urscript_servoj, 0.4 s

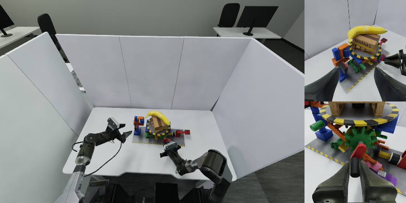R joints 57 108 -25 33 -54 -8, 286 -51 92, 80 41 -43, 46 -89 0, 16. L joints 9 57 -43 -62 51 82, 278 193 297, 65 -59 -48, -67 -74 0, 61. Camera -95 19 944, 68 4 -73, 5 -100 0
servoj([0.9931, 1.8825, -0.4320, 0.5726, -0.9351, -0.1425]) # right
rq_move(214) # right
servoj([0.1653, 0.9928, -0.7487, -1.0899, 0.8867, 1.4251]) # left
rq_move(98) # left

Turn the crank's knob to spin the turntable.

servoj([0.9616, 1.9485, -0.4336, 0.4902, -1.0436, -0.0829]) # right
rq_move(226) # right
rq_move(96) # left
